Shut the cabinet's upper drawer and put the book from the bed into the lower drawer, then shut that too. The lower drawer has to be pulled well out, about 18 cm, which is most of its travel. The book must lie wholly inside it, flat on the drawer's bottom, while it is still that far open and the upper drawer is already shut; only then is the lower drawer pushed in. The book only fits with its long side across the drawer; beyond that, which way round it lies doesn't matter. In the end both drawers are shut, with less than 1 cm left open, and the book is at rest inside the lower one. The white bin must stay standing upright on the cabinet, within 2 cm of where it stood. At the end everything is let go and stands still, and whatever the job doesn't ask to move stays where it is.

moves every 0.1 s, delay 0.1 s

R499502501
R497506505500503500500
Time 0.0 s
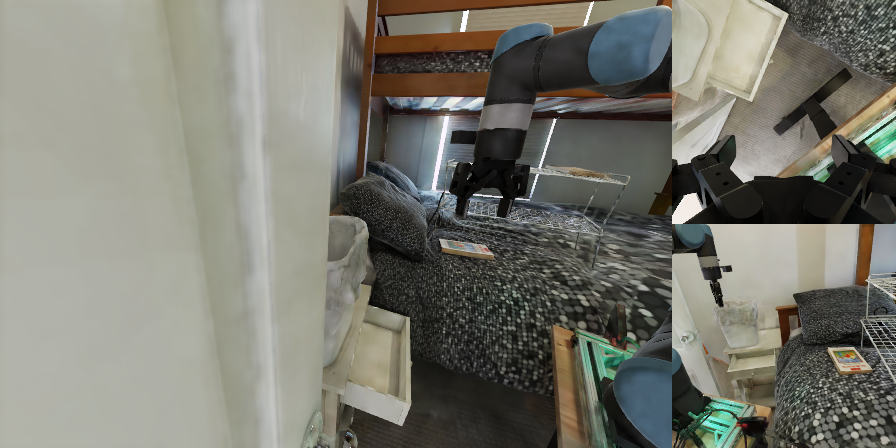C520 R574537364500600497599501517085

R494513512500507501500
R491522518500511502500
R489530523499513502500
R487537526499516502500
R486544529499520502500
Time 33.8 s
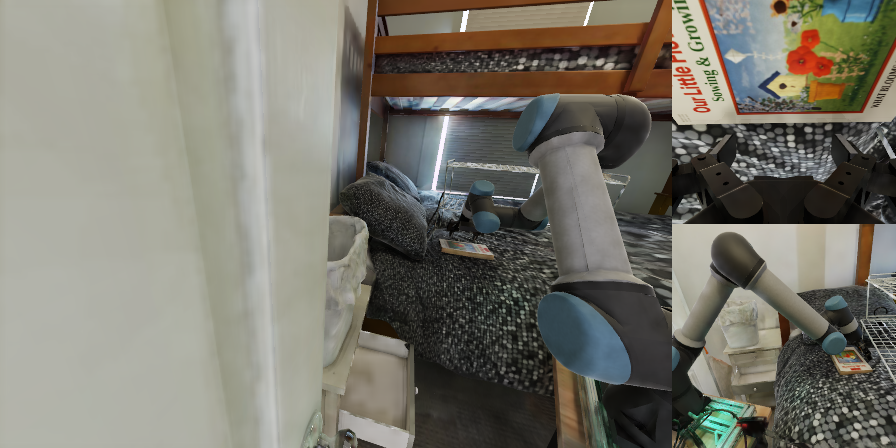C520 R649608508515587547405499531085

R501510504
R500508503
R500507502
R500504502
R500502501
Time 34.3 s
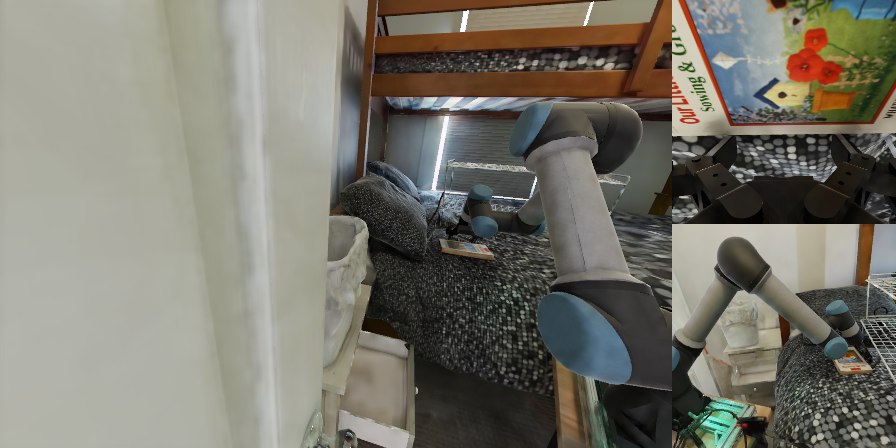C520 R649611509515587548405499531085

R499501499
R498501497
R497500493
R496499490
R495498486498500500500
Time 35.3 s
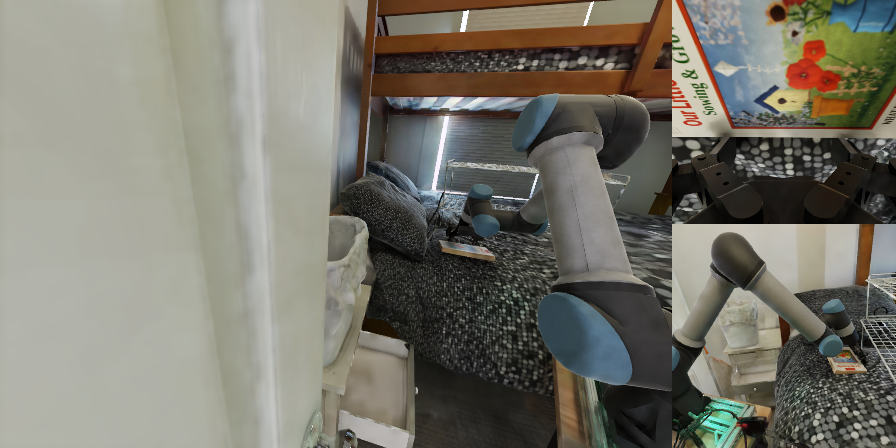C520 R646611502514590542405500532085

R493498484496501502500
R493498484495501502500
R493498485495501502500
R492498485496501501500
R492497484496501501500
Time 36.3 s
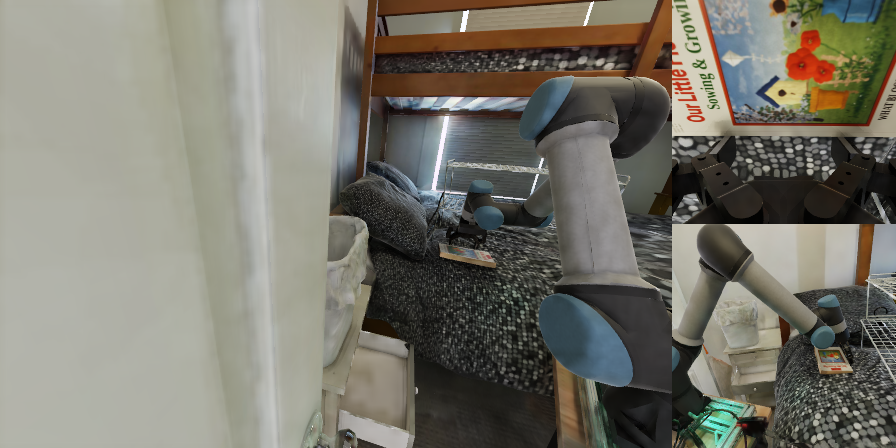C520 R641610489511595530407500536085

R495497489
R496497492
R497497496
R498492499
R498486499
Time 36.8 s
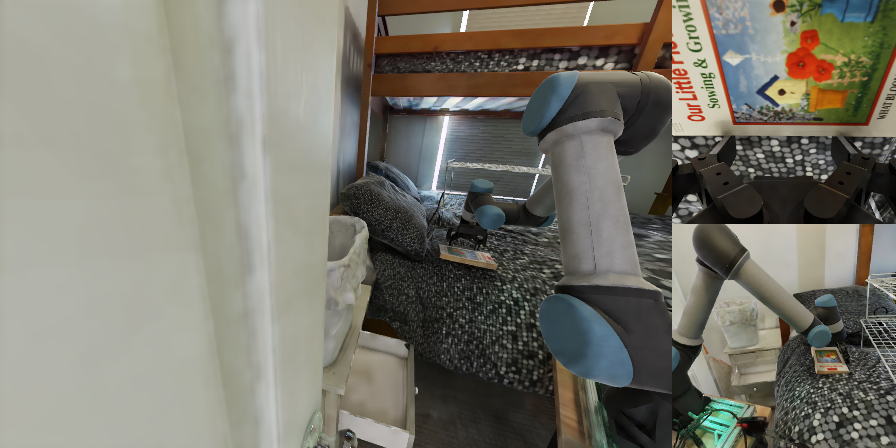C520 R640610487511595529407500536085

R499482500
R500481500
R500480501
R500481501501499499500
R499481499501497496500
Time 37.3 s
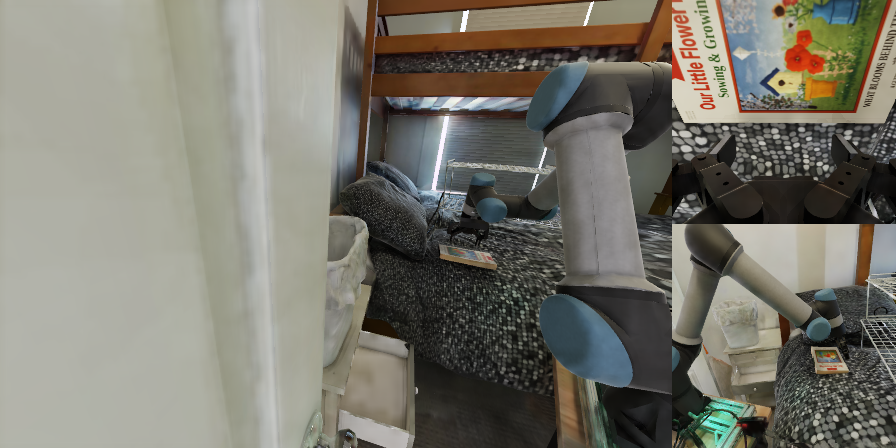C520 R639603486511595528407500535085

R499481496502495494500
R498483494502494493500
R498486492502492492500
R497488490502490489500
R497489490502491490500
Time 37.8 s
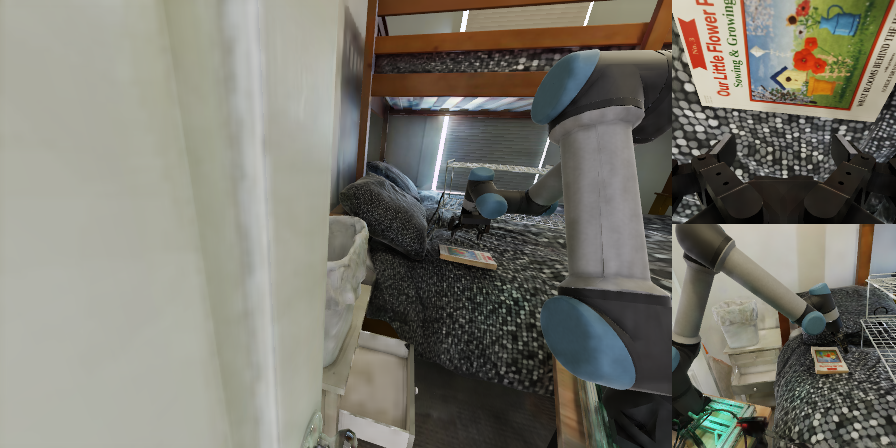C520 R639597483518593532404510526085

R497490490503491489500
R497490489503490489500
R497491489503490489500
R497490489503490489500
R496490489503489488500
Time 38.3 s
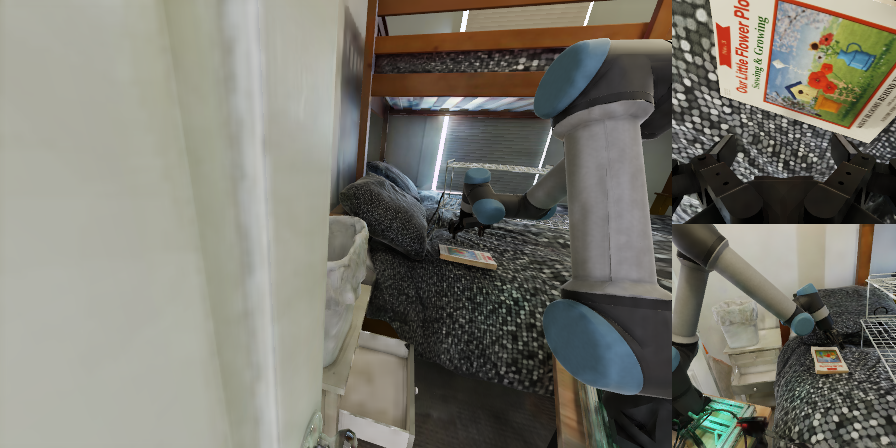C520 R637594479528588538404525513085

R497490489503490489500
R497491489503490489500
R497491488503490488500
R496492489502490489500
R496492489502490489500
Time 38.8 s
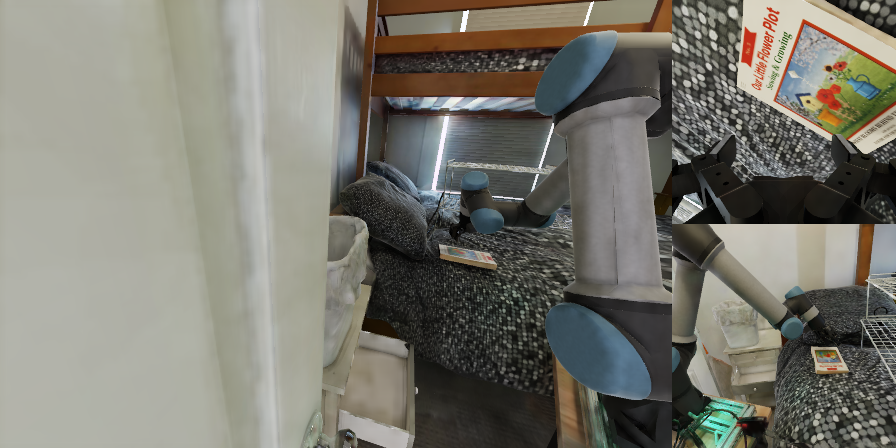C520 R636591473536580547409542498085

R496492488503489488500
R497493489503490489500
R497494489503490489500
R496496488502489488500
R496497489502491489500
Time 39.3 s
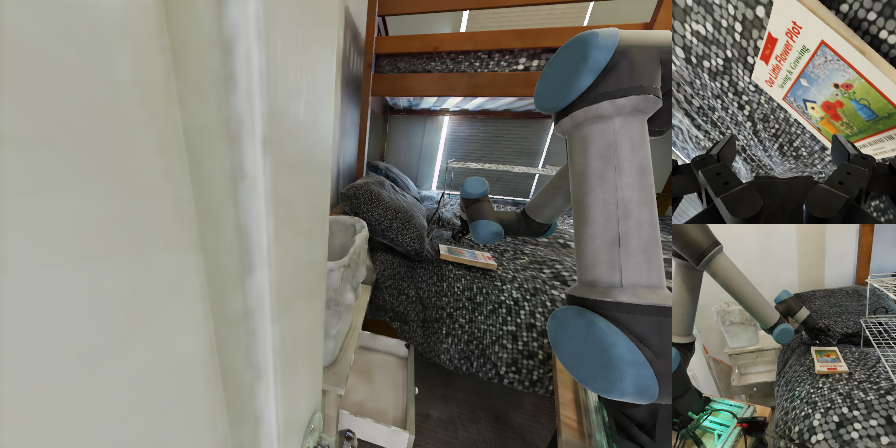C520 R634588469541572556419557487085

R496498489502491489500
R496498488503490488500
R497499489502490489500
R497500489502490489500
R496501488502489488500
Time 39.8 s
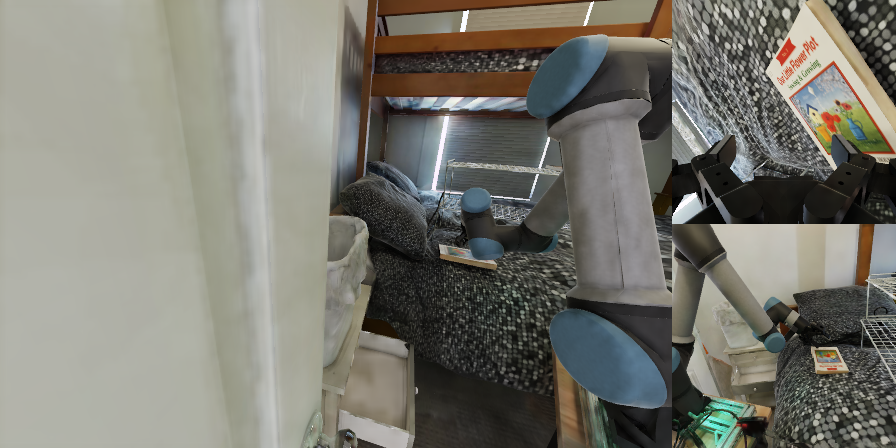C520 R633587464544563565432570478085

R496502488502490489500
R497502489501491490500
R497502489501492490500
R497503488502491489500
R496503490502491490500
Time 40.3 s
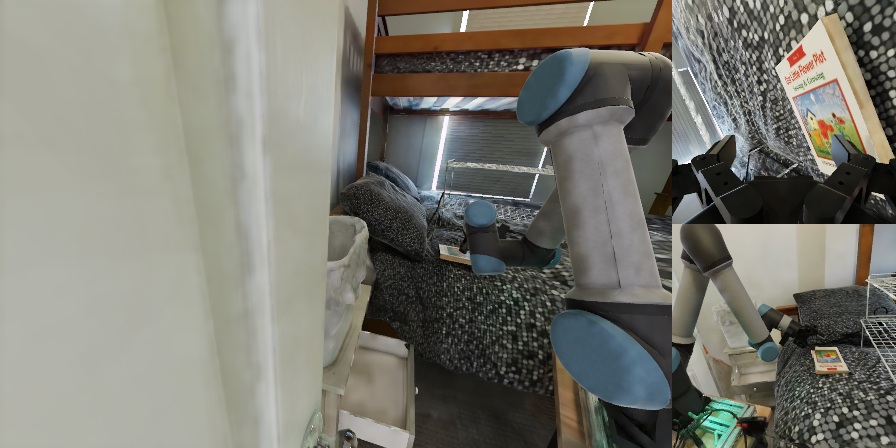C520 R631587459543553573449581472085

R497503491502492491500
R497503491501492491500
R498503492501493492500
R497503492501493493500
R498502493501494494500
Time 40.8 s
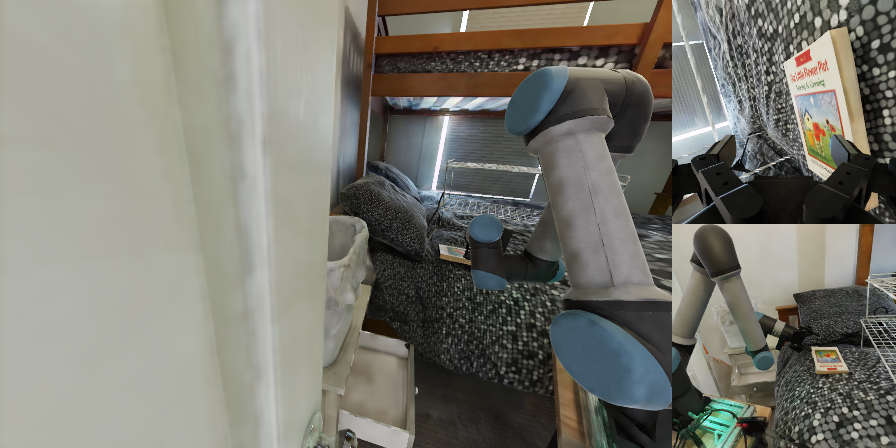C520 R630588455540545579464588469085

R498502493501495494500
R499502494501496494500
R499503495501496495500
R499502495500496496500
R499502496500497497500
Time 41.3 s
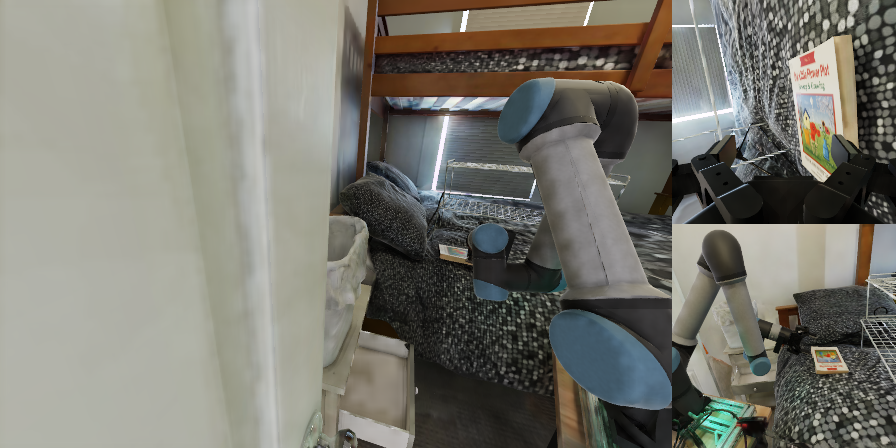C520 R629588453538541583473591468085

R500501496500497497500
R500502497501498497500
R500501497500497496500
R499502497500498497500
R499501497500497497500
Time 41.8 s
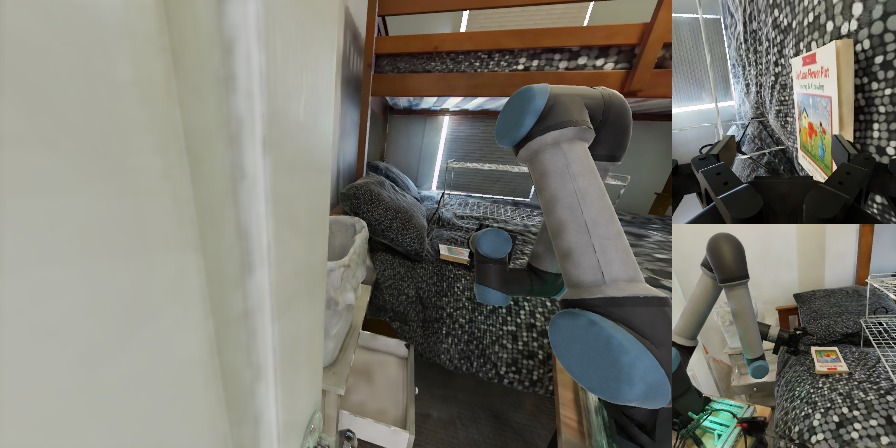C520 R629588452537539585479592467085

R499502497501498498500
R500501497501498497500
R500501497500498497500
R500501497500498497500
R499502497500497497500
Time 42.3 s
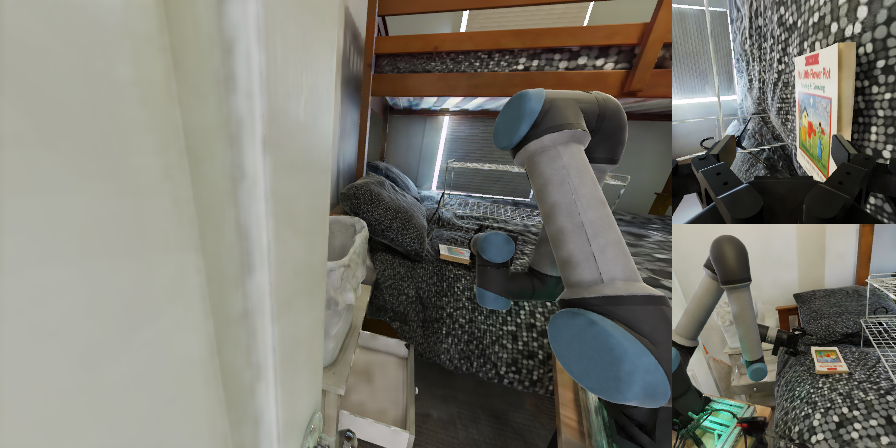C520 R628588450535536586483593468085

R500502497500498497500
R500502497500498497500
R500501497
R500501498
hold
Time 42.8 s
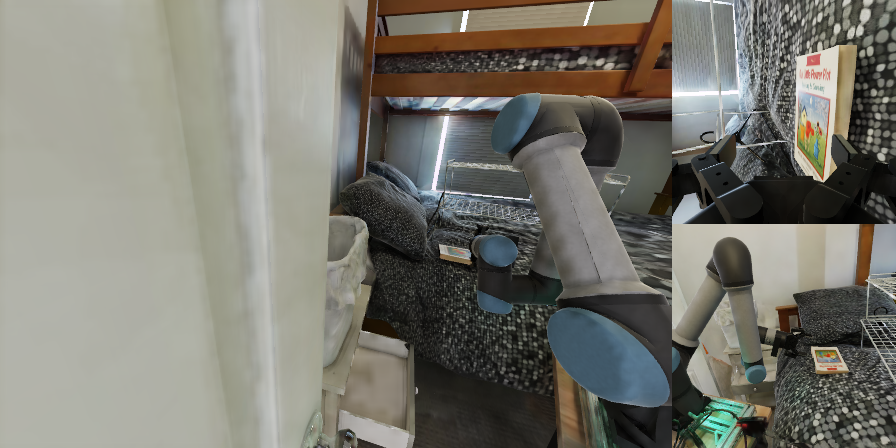C520 R628589449534535587487594468085

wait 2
R501504501500499500500
R501507501
R502512502
R502514503
R502511503
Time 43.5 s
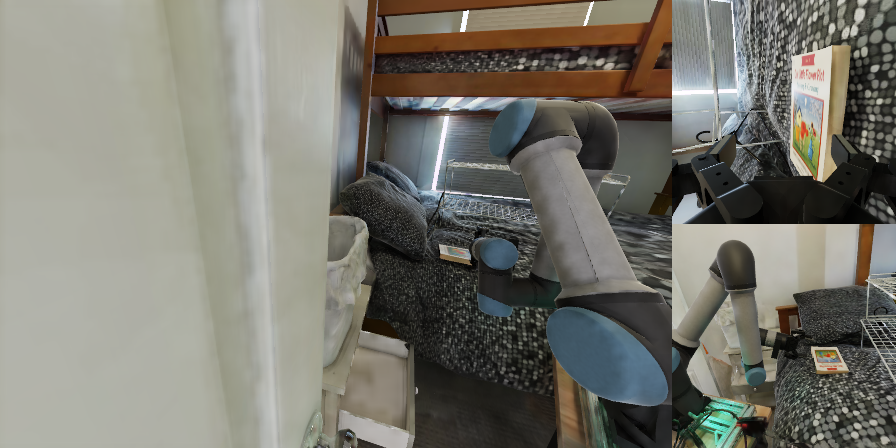C520 R628592450534535587487594467085

R501511504
R502511504
R502510504
R502510503
R502512504
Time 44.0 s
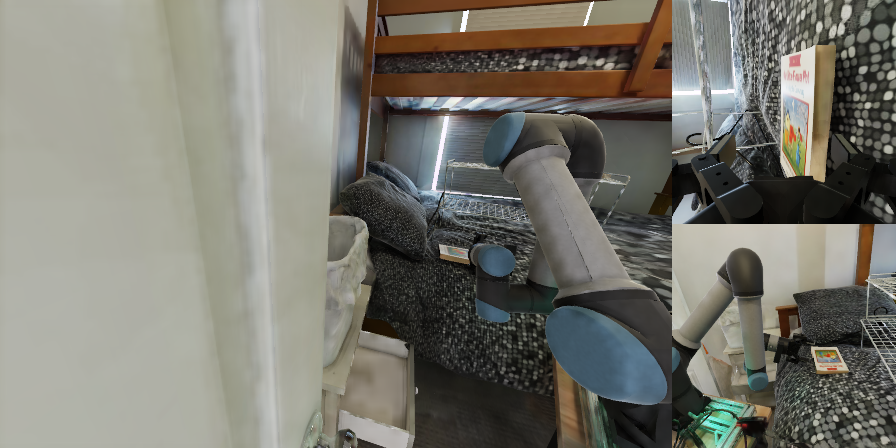C520 R629597451534535587487594467085

R503513506
R504510508
R504506509
R504504510
R504502510
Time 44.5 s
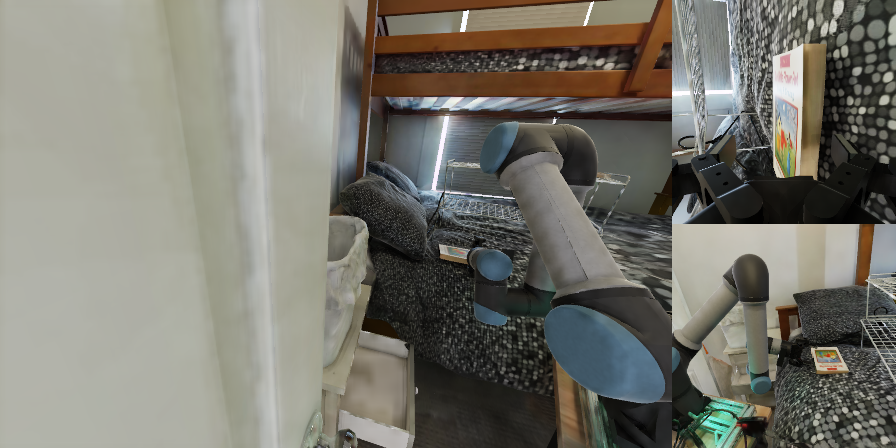C520 R630601454534535588487594468085

R504501511
R504501511
R504501512
R504500511
R504500511
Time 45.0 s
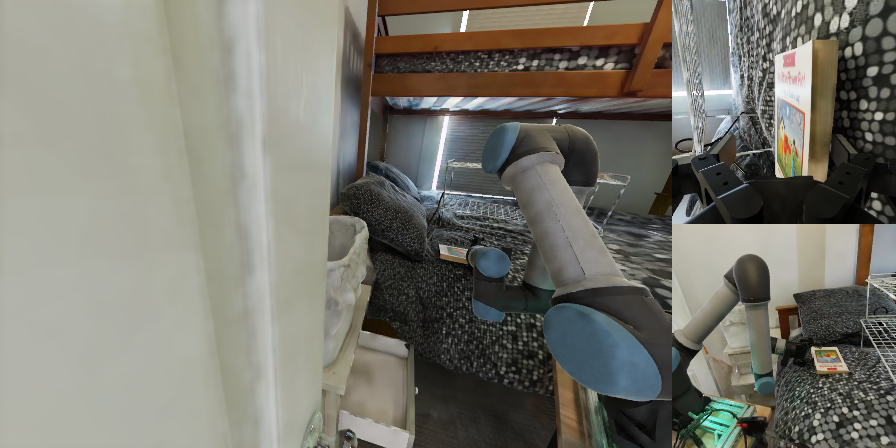C520 R632601459534535588487594467085

R503499509
R503499509
R502499506
R501498504
R500499501500500500460
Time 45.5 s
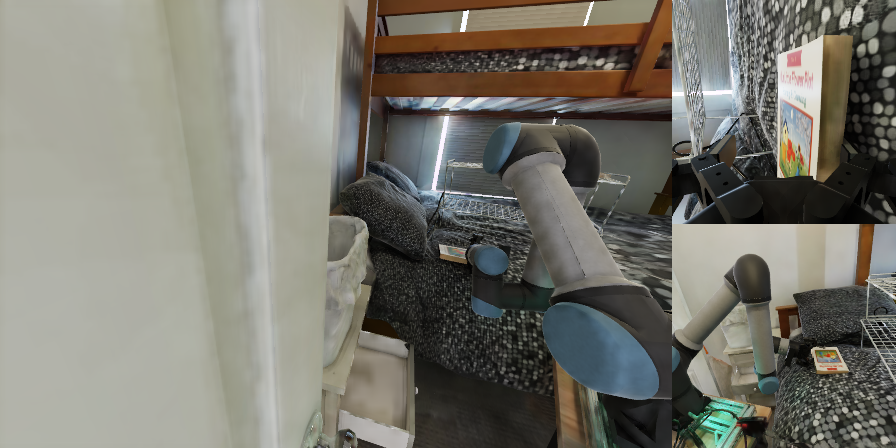C520 R633602461533535587487594467085

R500499501500500500460
R500498501501500500460
R500498501501500499460
R500498501501500500460
R500500500500500500460
